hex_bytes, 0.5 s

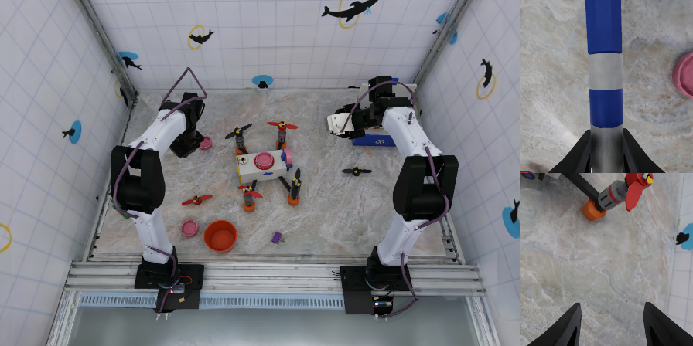R 217 773 606, -59 72 36, -20 -56 80, 42. L -268 852 565, -24 96 15, 67 5 74, 20. Camera 950, -2 87 49, 100 2 0

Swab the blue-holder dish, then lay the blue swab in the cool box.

ABE80F88C8099D474A87D78381771C7588029FAFFF
